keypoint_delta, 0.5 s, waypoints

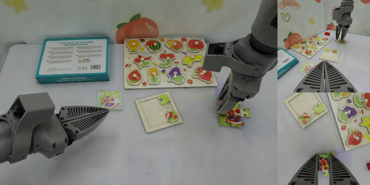R 246 547 318, 2 100 3, 28 -4 96, 35. L -70 492 254, 72 48 51, 58 0 -82, 0. Camera 584, 2 84 54, 100 -3 0

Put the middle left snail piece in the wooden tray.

R510503498496500503498502493 L493495493500501501500501501
